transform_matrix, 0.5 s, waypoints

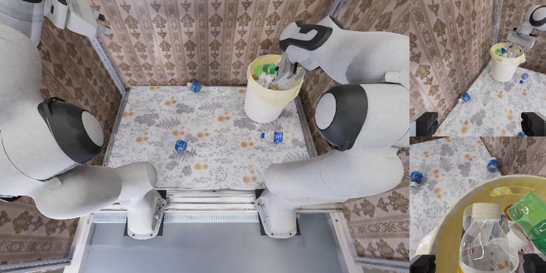R 501 -310 336, 14 40 -91, 94 -34 0, 78. L 478 355 600, 34 -66 -66, -89 -46 1, 77. Camera -169 6 952, 49 2 -87, 0 -100 -3
right matrix: 0.303 0.942 0.143 0.501 0.853 -0.335 0.401 -0.310 0.425 0.000 -0.905 0.336; gripper: 0.078
left matrix: 0.311 -0.887 0.342 0.478 -0.587 -0.462 -0.664 0.355 0.747 0.006 -0.665 0.600; gripper: 0.077

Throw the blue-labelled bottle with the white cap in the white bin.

right matrix: 0.307 0.941 0.142 0.501 0.851 -0.338 0.402 -0.311 0.426 -0.002 -0.905 0.337
left gripper: 0.078
